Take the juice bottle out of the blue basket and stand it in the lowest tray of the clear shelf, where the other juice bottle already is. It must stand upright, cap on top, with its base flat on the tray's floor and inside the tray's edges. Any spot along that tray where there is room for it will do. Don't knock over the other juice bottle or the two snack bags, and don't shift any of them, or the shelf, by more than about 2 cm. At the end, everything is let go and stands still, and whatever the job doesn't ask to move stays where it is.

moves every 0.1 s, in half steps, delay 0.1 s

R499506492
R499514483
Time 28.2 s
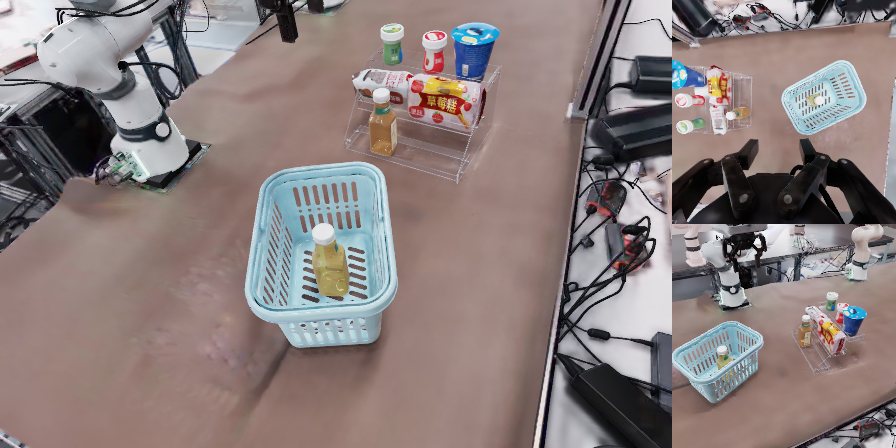C548 R477575414500600503456503410064e372513469

R498532459500496500500
R497544445
R495564422498488499500
R496576412497480500500
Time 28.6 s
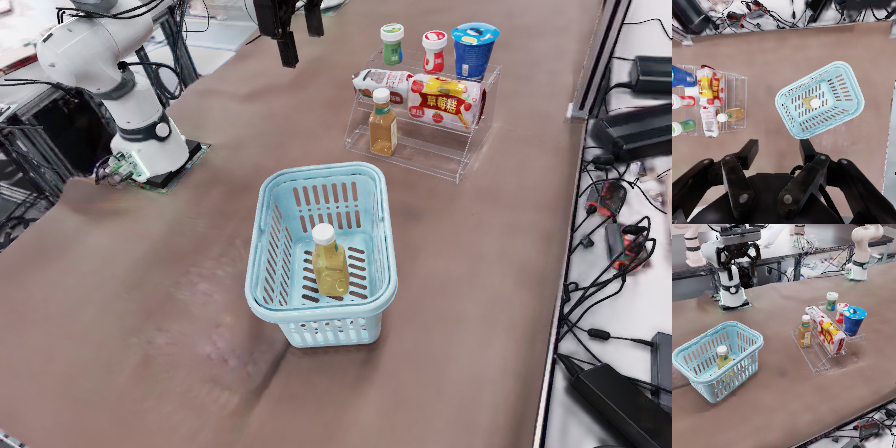C548 R477582405500600503458503409064e375514466

R495588407497476500500
R497592408497472500500
R497596414497472497500
R495602420498474499500
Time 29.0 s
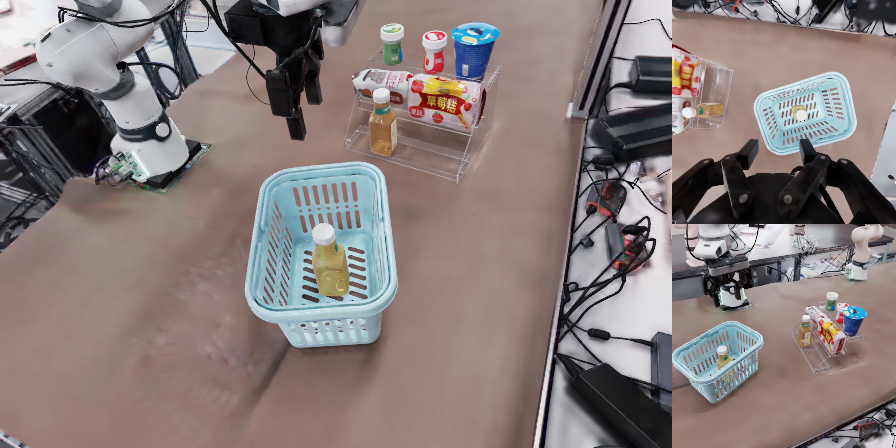C548 R475601386500600501476501403064e382516459

R498606435498480499500
R501608446498484499500
R502592467498492499500
R500578482
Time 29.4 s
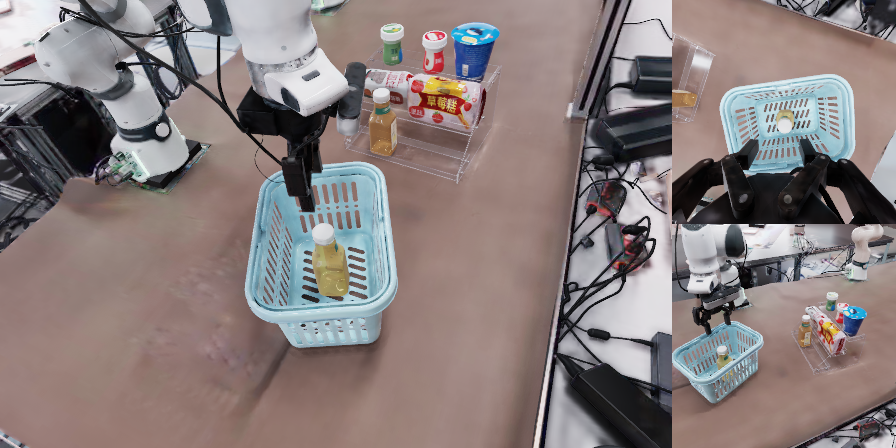C548 R475623373499600500489500401064e389521452

R500548494
R501530498
R502510501
R503502500
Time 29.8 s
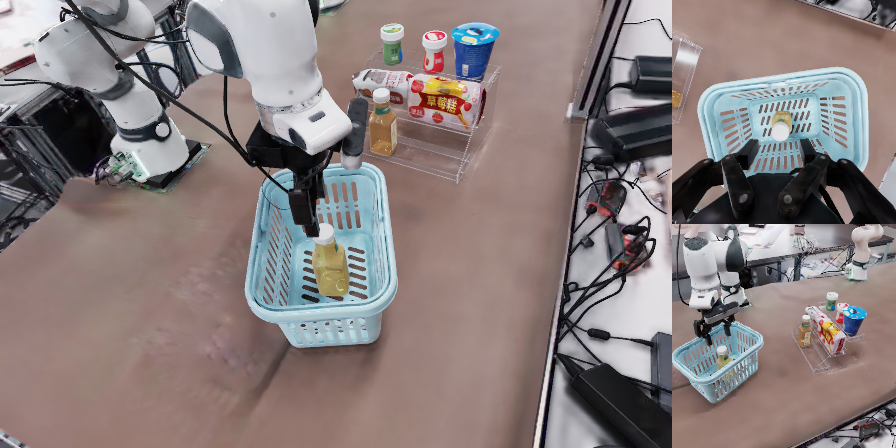C548 R474633372500600500489500401064e391523449

hold
hold
R503512500
R503526500
R503554500
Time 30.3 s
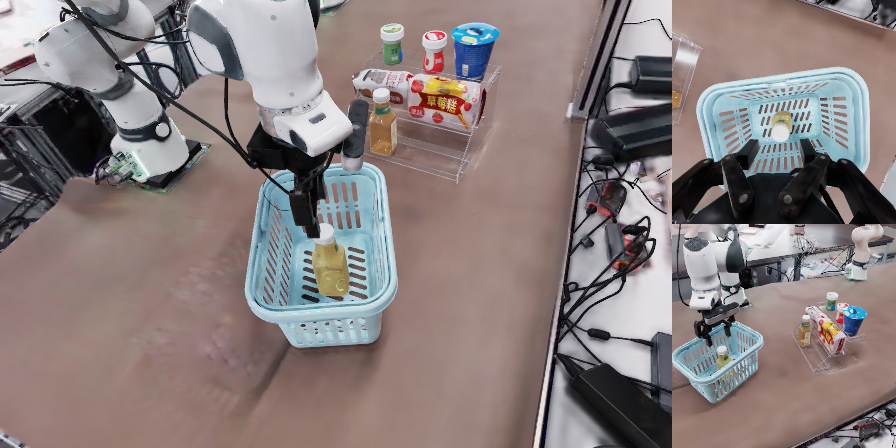C548 R475634372500600500490500401064e392523449

R502570501500502500500
R502558501
R503536500
R503508500
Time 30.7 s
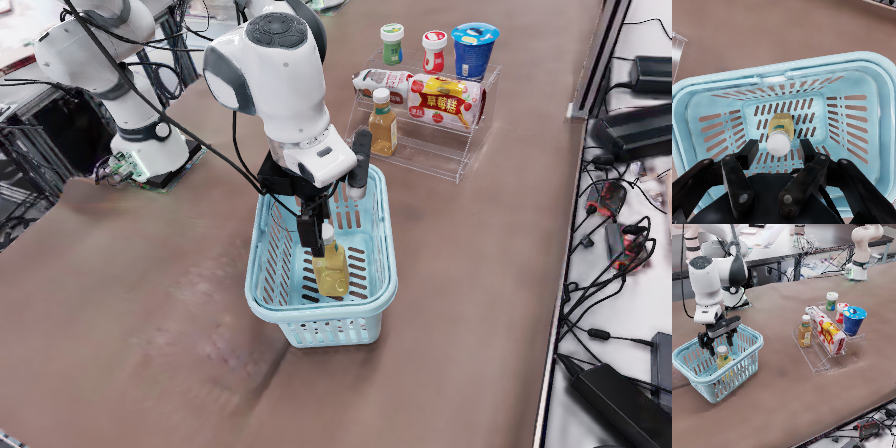C548 R475647372499600500489500401064e395526446

hold
hold
hold
R500500500498500499460
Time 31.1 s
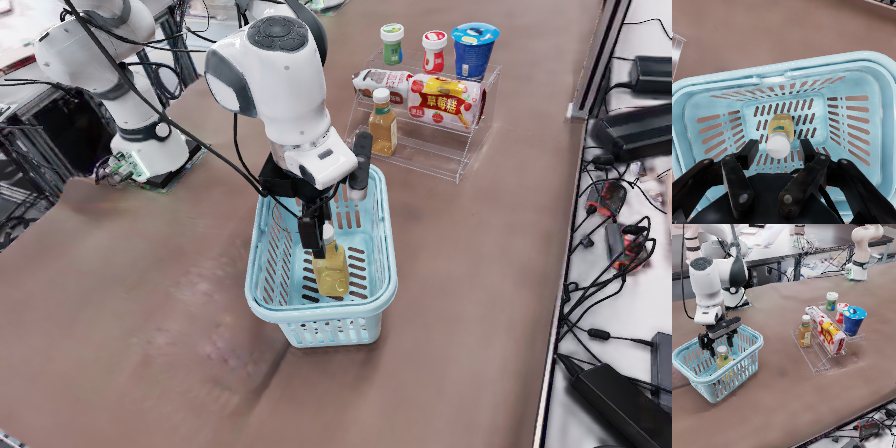C548 R475647372499600500489500401064e396526446

R500500500500500500460
R499500502500500500460
R500498500500500500460
R500500500500500500460
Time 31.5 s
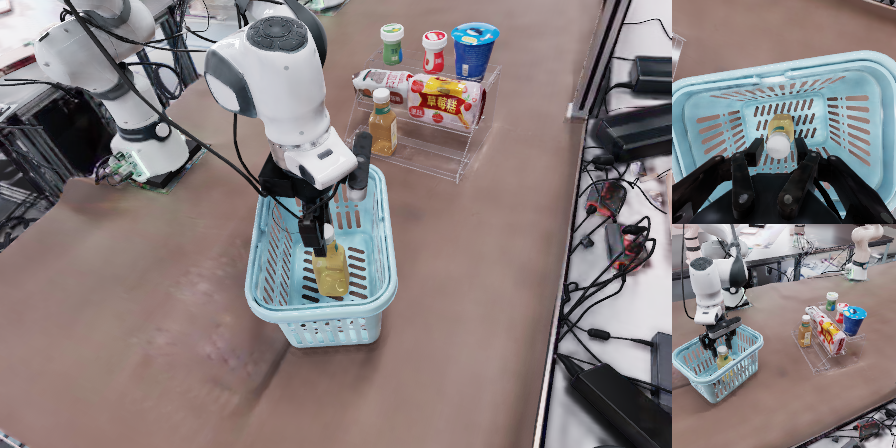C548 R475647372500600500489500401044e396526446

R500500500500500500460
R498502499500500500462
R498502499500500500462
R500500500500500500462
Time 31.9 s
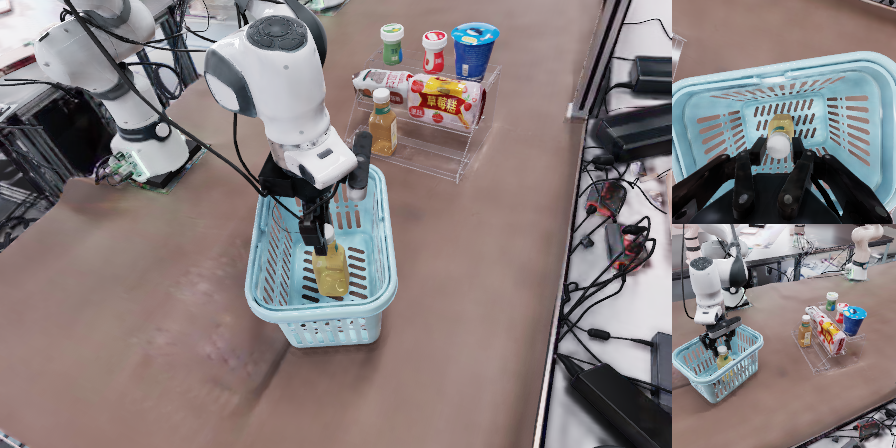C548 R475647372500600500489500401039e395526446

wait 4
R500490500
R500480500
R500452500
R500426500
R498396499
R498384499
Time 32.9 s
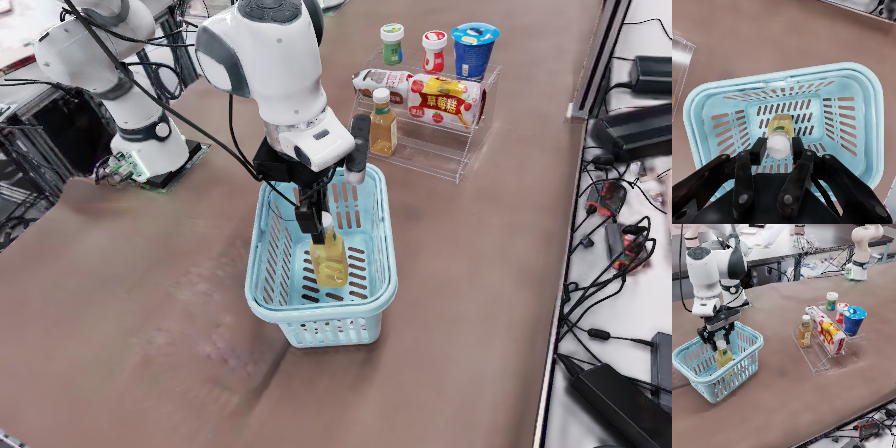C548 R475637372500600500489500401039e393524448

R500372503
R504370508
R515372523500504500490
R524376534500506500490
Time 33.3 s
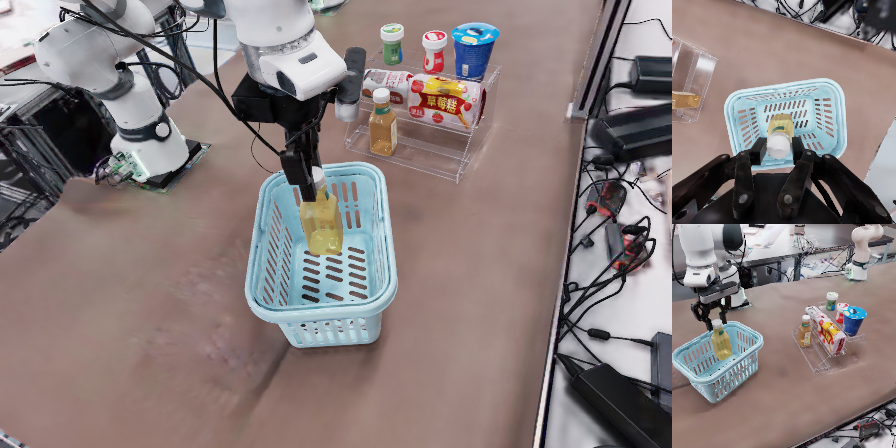C548 R476611373500600500488500401039e388520453

R539396556500510503490
R548410573500514503490
R563442590499516502490
R567462597500518500490
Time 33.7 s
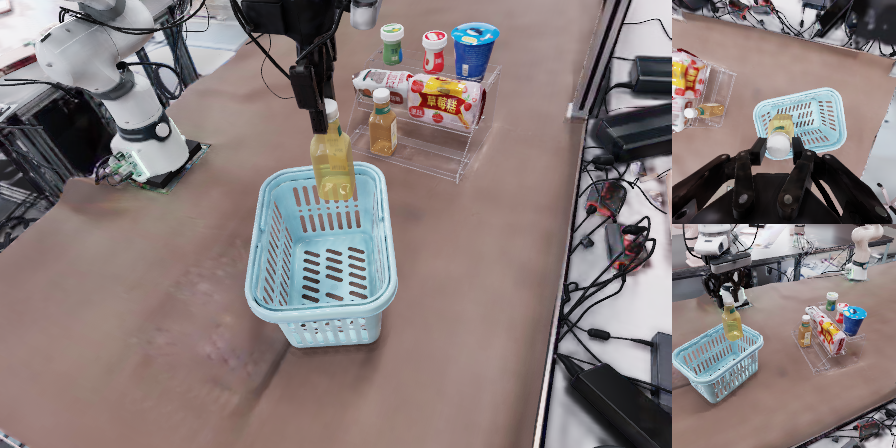C548 R485592386500600500480500402039e387519456

R566488601500520500490
R569498601499522502490
R569514601499522502490
R570522599498522499490
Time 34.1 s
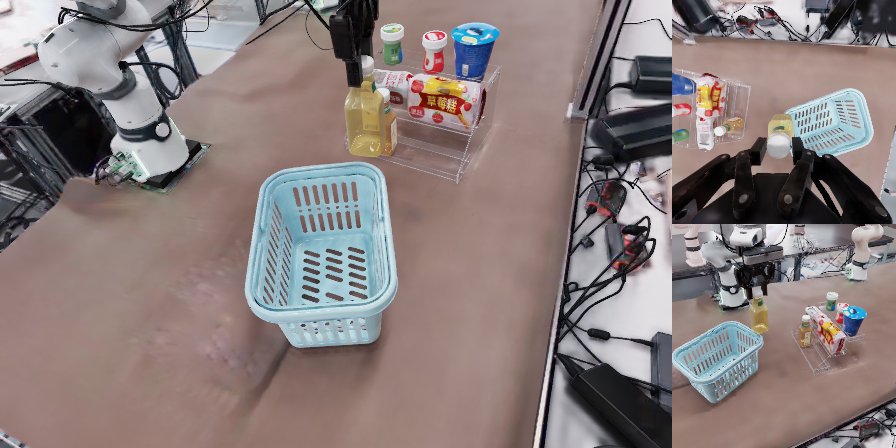C548 R499590408499600501465500406039e391519460

R565542590498520499490
R561556583498518499490
R553582571499516502490
R548594561498512499490
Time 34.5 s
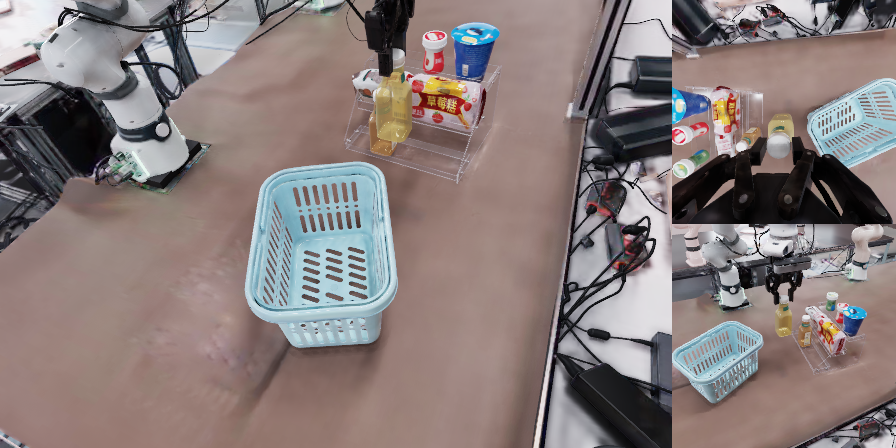C548 R512601427499600501452500412039e397522463

R542596559498508499490
R543590563
R545582567
R548576567
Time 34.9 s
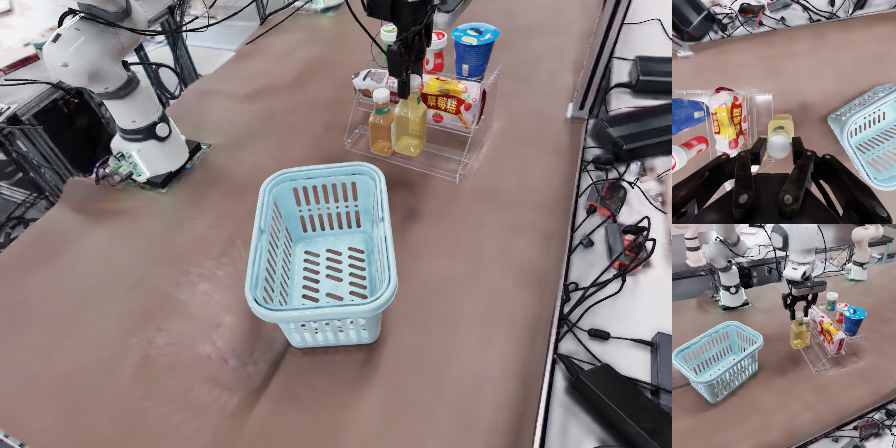C548 R521622441499600501448500414039e405526464

R540558555
R535542545
R522520527
R516512519
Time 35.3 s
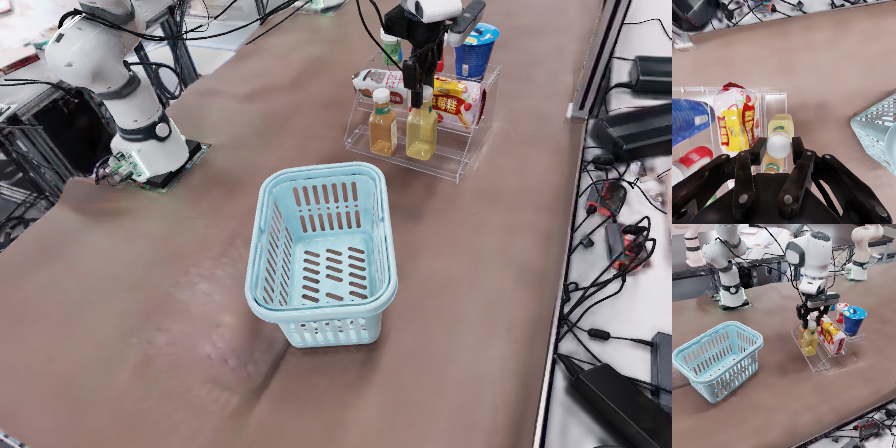C548 R528635452500600500448500414039e412532466

R508500506
R504496501
R504494498
R503494497
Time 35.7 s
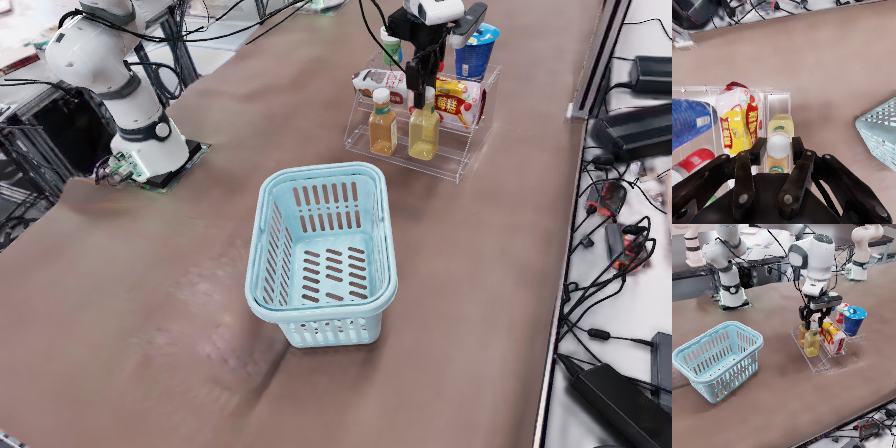C548 R529637454500600500448500415039e414533466

R501496498
R500498500
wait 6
R503506505
R505512510
R510528513
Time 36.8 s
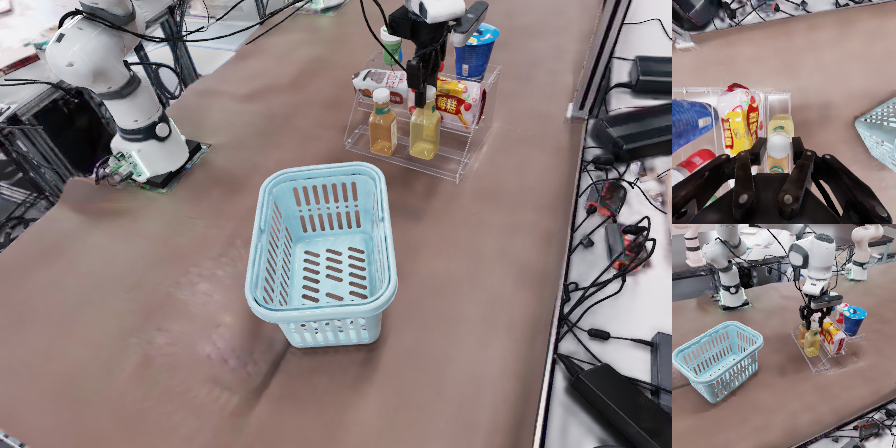C548 R530637454500600500448500415039e414533466

R511540512
R508540506
R503532503
R498518499
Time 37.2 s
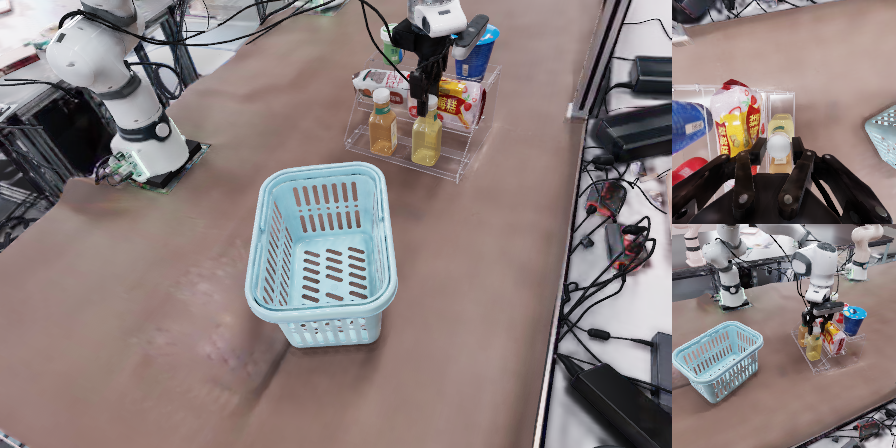C548 R531644457499600500448500415039e417536466

R498514499
R500508500
hold
hold
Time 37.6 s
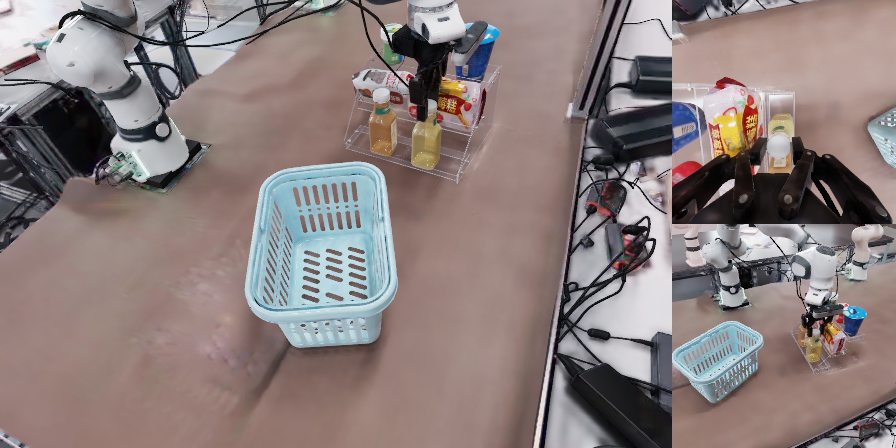C548 R531646456500600500448500415039e418537466

hold
R500500500500502500514
R499500502500502500510
R499500502500500500510
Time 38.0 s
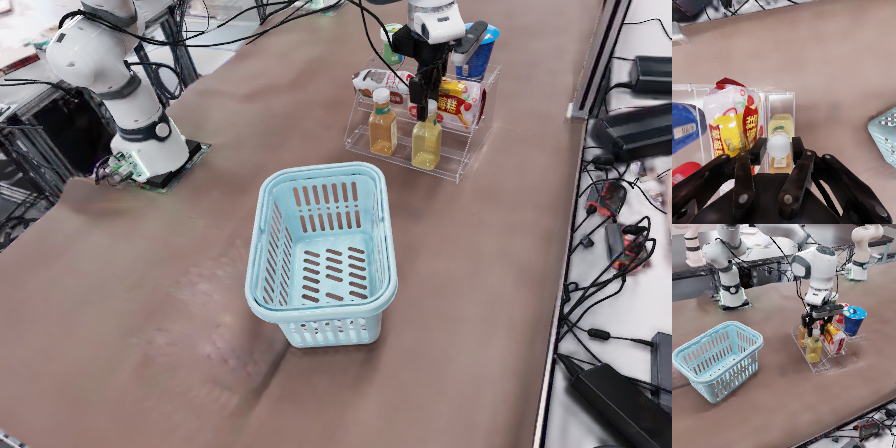C548 R531646456500600500448500415041e418536466

R499502502500500500507
R498504499
hold
hold
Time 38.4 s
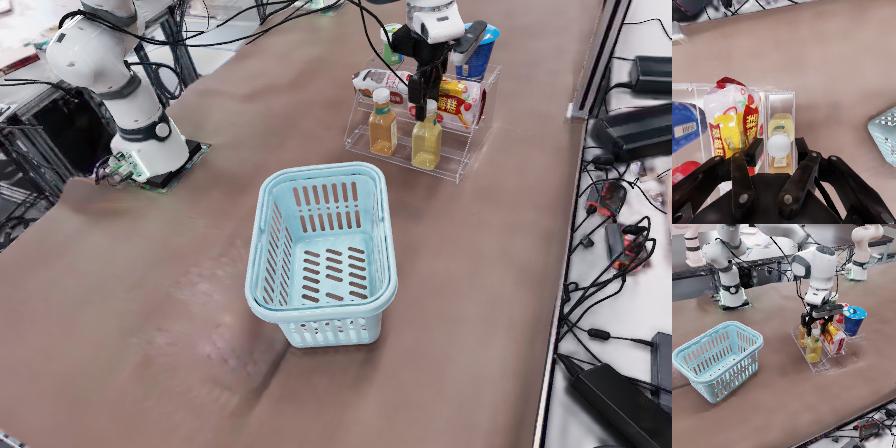C548 R531646457500600500448500415049e417536466

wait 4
R499488502
R499476502
R497444500
R496422499
R489414488
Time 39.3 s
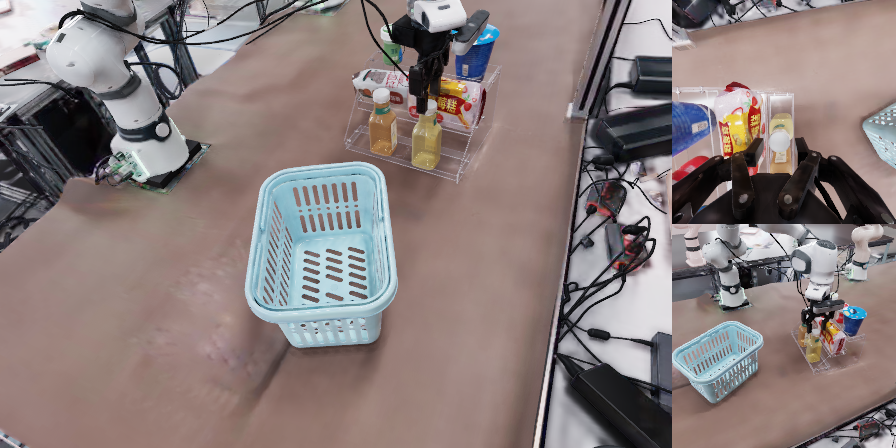C548 R532639456500600500447500415049e416535467

R481422479
R484450479
R489468488
R496490499
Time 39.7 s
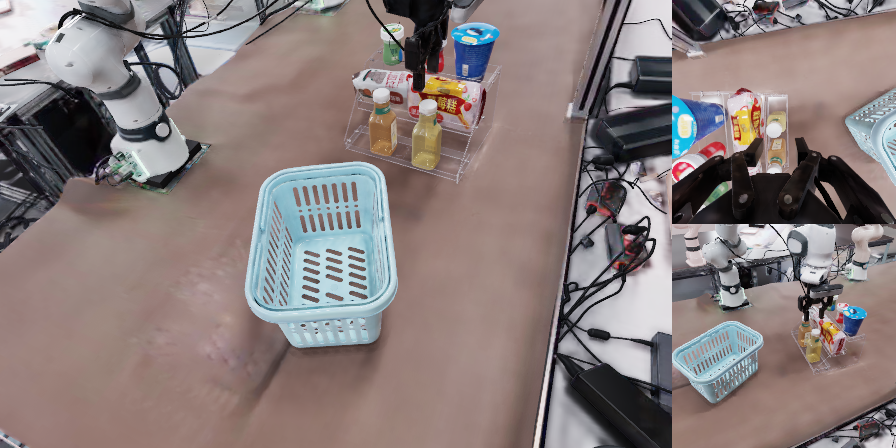C548 R529625452500600500447500415049e411530466

hold
hold
hold
hold
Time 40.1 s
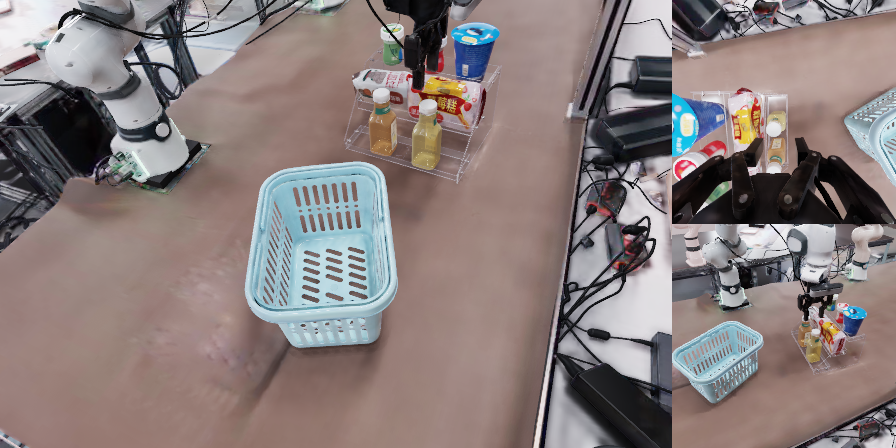C548 R529624452500600500447500415049e411530466

hold
hold
hold
hold
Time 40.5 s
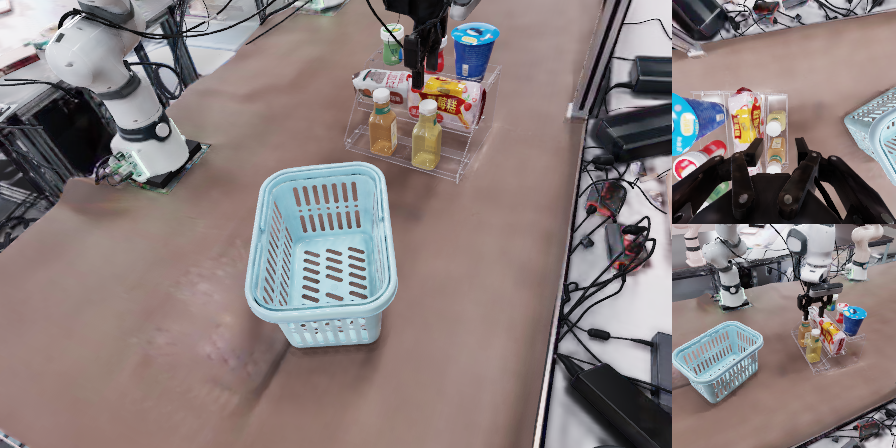C548 R529624452500600500447500415049e411530466

hold
hold
hold
hold
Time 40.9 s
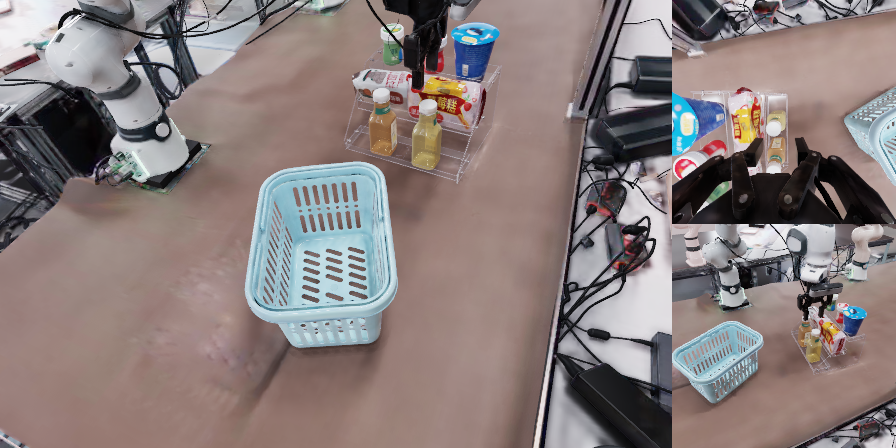C548 R529624452500600500447500415049e411530466

done
